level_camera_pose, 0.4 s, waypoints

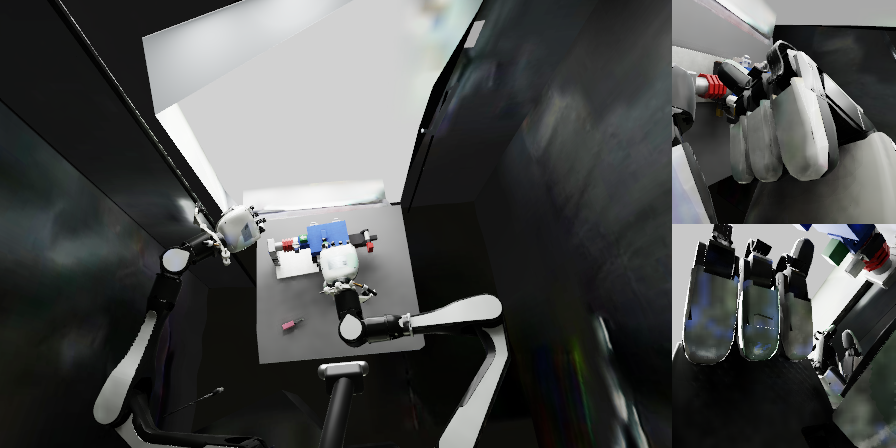R -35 1025 364, -67 69 28, 0 37 -93, 77, tips 44 120 73, 49 20 82, 23 78 2, 36 76 -13, 48 75 -28. L -262 941 443, 13 97 22, 86 -22 46, 18, tips 30 -97 64, 34 -56 69, 9 -85 -1, 27 -83 -16, 40 -82 -29. Camera 1189, -2 90 43, 100 2 0
R491756341433569528500537407077t500500500i500500500m500500500r500500500l500500500 L434735361513597522586478546018t500500500i500500500m500500500r500500500l500500500

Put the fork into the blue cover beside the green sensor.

R491756341433569528500537407083t500499500i500501500 L438740352536593511559468574016t500499500
